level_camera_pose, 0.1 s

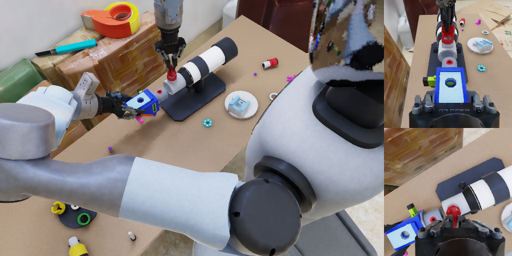R -66 754 670, -1 100 -4, 97 2 26, 10. L -172 815 573, 56 68 47, 65 0 -76, 60. Camera 1415, 0 86 51, 100 0 0
R484688417499600496597502526010 L457704393556568547565500424060

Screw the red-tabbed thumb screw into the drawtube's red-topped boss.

R484689416499600495597502526000 L457704394556567548565501424019
